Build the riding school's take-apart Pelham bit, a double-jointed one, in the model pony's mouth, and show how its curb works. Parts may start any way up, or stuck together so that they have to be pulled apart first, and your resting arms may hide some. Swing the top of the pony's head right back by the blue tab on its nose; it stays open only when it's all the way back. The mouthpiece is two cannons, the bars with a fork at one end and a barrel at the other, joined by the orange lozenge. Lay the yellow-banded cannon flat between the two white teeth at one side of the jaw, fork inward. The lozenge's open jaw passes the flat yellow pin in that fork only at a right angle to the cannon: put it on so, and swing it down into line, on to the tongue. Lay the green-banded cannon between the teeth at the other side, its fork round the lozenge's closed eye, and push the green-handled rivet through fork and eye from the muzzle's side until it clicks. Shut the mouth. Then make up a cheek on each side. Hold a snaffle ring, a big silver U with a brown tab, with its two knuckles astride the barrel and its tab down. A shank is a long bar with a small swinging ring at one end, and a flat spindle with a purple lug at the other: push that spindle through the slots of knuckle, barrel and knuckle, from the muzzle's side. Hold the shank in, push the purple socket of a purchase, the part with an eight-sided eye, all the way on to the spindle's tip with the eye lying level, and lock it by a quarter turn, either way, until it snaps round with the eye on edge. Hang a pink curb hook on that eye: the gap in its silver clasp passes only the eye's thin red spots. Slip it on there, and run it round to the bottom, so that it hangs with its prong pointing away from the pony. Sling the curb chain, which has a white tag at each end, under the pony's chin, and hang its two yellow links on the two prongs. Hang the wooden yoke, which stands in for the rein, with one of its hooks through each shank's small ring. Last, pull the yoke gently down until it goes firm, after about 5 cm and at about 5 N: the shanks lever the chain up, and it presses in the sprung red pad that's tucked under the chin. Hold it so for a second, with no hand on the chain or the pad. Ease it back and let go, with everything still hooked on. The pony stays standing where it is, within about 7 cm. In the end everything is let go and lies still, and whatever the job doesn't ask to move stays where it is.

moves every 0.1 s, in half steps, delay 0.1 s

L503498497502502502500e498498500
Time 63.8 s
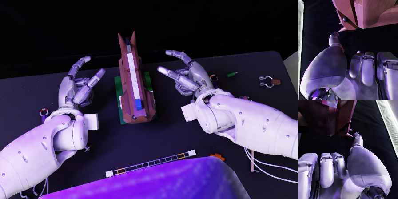C564 R513656353405495531476448418094e602616268 L464656351577489563451552570094e406618244

L512492490505506507500e495496497
L521484480507512514500e491492494
L529480469512518519500e486488491
L535478461515522524500e484486488
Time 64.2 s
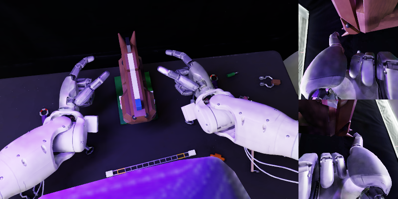C564 R513656353405495531476448418094e602616268 L468654348582492557452545576094e404617243

L539478451517526526500e481484486
L539478445518526529500e479482485
L539480441520526531500e479480483
L538482439522526531500e479480483
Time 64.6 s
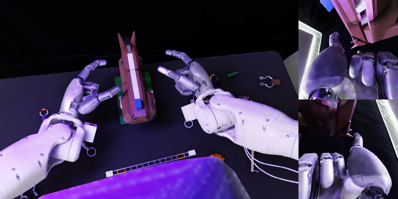C564 R513656353405495531476448418094e602616268 L477649336592504539462524589094e400613239

L534486438522526529500e481482484
L527488440521524527500e483484482
L522492445518520522500e485484484
L518494457517516518500e488488487
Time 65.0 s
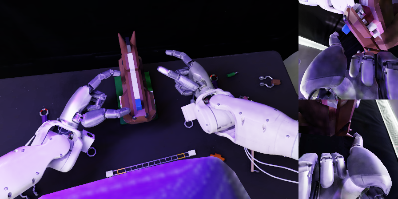C564 R513656353405495531476448418094e602616268 L485646323595520522477502597094e396610236

L513494468514510513500e492492490
L506496481507506508500e495494495
L501500494e498496498
hold
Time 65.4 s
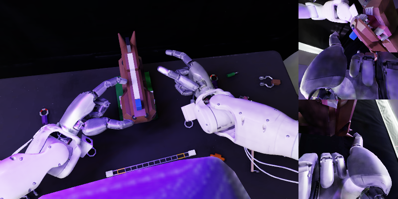C564 R513656353405495531476448418094e602616268 L487645317595526517484492598094e395608234

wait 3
L504500501500500500484
L508502502500500500484
L510502502500500500479
L510502500500500500485
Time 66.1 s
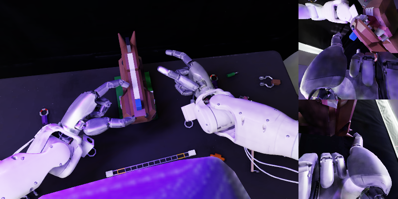C564 R513656353405495531476448418094e602616268 L488646317595526517485492598078e395608235

L508502500500498500480
L508504502500498500485
L510504502500500500487
L510502502500500500493
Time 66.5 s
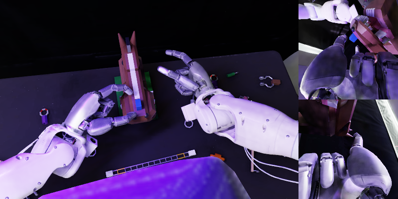C564 R513656353405495531476448418094e602616268 L490646317595526518484492598044e396609236

L508502502
L506502501
L506502501
L508504502
